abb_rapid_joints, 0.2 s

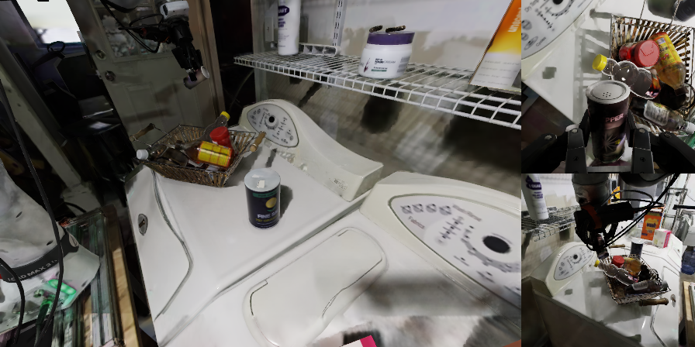R joints 17 11 18 -90 -21 92 86, 537 249 270, 6 -33 -94, -75 -64 18, 42. Camera 277 -535 440, 43 67 -61, 82 -57 -4
MoveAbsJ [17.0,10.8,17.9,-90.0,-21.4,91.9,86.1], vmax, fine, tool0;
g_MoveTo 42.2;

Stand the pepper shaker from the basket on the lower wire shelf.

MoveAbsJ [15.9,6.8,16.8,-94.7,-26.6,96.8,83.2], vmax, fine, tool0;
g_MoveTo 2.3;
